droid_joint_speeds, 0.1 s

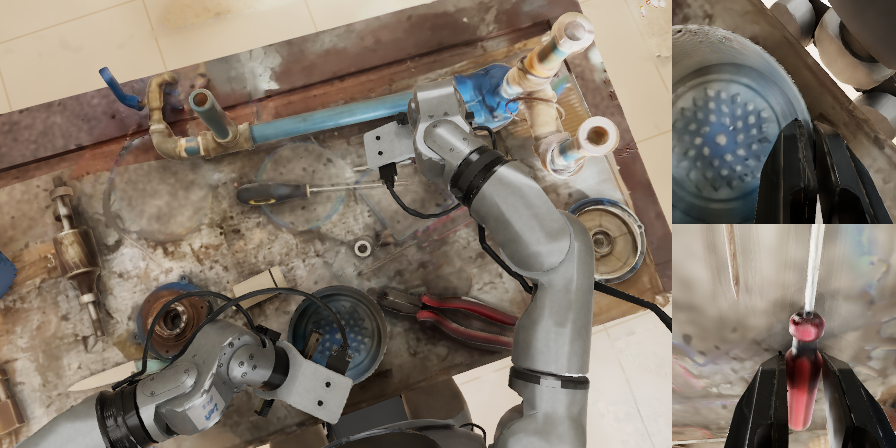R joints -101 -44 106 36 28 34 72, 352 -202 14, -4 -17 -98, 99 -15 -1, 19. L joints -82 72 -66 -50 -44 35 -59, 112 33 50, -37 -44 -81, -77 64 0, 5. Camera 160 3 761, 19 -6 -98, -30 -95 0

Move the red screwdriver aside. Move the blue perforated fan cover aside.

[-0.01, 0.02, 0.03, 0.04, 0.02, -0.01, 0.00, 1.00, 0.02, -0.01, -0.03, 0.01, 0.01, -0.01, 0.00, 1.00]
